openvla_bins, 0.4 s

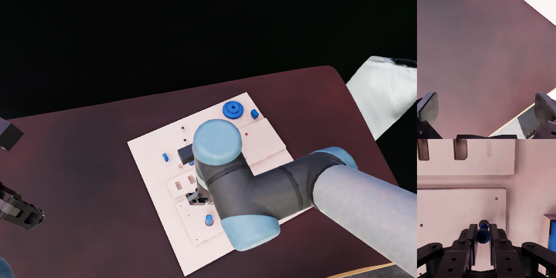R 13 138 722, 0 47 88, 89 -40 21, 11. L -285 95 448, 2 44 90, 89 40 -22, 85. Camera 759, 0 -48 -88

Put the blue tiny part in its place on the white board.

129 129 130 128 128 128 1 128 128 128 128 128 128 255
